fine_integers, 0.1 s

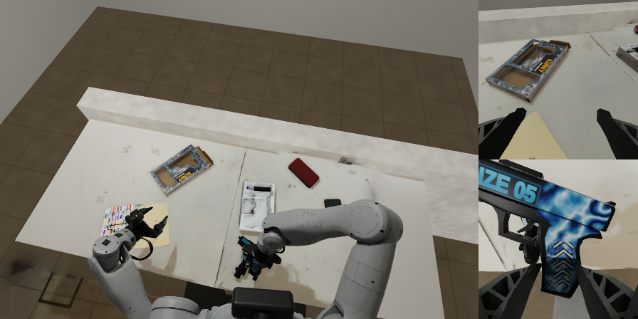R 197 -11 83, -33 20 -92, -26 -96 -11, 43. L 358 398 153, 74 -33 -59, -39 -92 2, 82. Camera 77 49 1173, 48 3 -88, 8 -100 1
19705,-1140,8294,-29116,3523,5398,4282,35830,39790,15260,25867,-5138,13063,8220

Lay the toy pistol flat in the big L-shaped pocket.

19659,-1037,9904,-29077,3511,5416,0,35830,39790,15260,25867,-5138,13063,8220
